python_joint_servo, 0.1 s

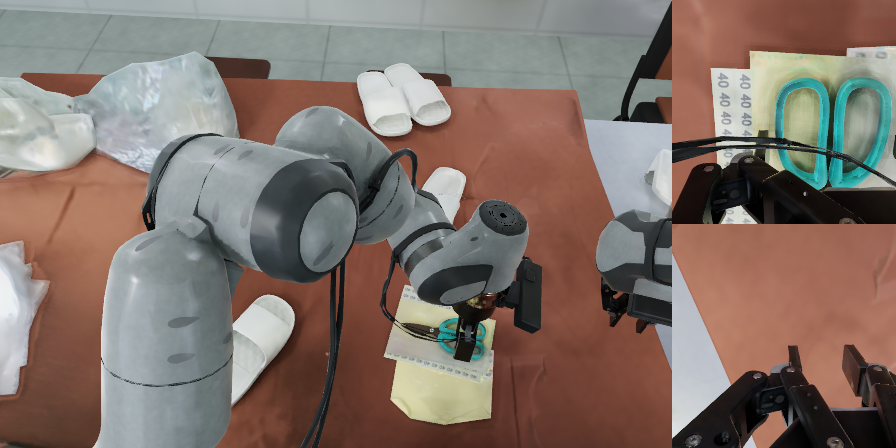R joints 12 -10 -33 -152 -10 142 1, 394 -369 144, 0 0 -100, 22 98 0, 36. L joints -4 33 -34 -125 36 148 -145, 417 -126 12, -1 0 -100, -99 15 1, 88. Camera -112 58 967, 63 6 -78, 9 -100 0
right.servo_j([0.212, -0.181, -0.568, -2.651, -0.172, 2.487, 0.026])
right.gripper.move(0.036)
left.servo_j([-0.069, 0.584, -0.599, -2.178, 0.622, 2.588, -2.530])
left.gripper.move(0.088)

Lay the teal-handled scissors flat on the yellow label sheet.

left.servo_j([-0.064, 0.581, -0.606, -2.178, 0.618, 2.583, -2.528])
